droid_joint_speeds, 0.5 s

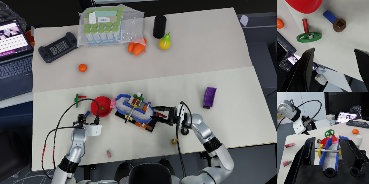R joints -34 -56 27 -8 68 4 51, 290 -29 199, 21 98 6, 98 -20 -10, 33. L joints -8 68 5 -28 44 16 -74, 282 295 95, 55 22 -81, -83 20 -51, 52. Camera 64 33 1021, 36 0 -93, -1 -100 -1

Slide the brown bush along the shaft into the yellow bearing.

[0.00, 0.00, 0.00, 0.00, 0.00, 0.00, 0.00, 0.59, 0.05, -0.10, -0.12, 0.09, 0.10, -0.01, 0.16, 0.27]
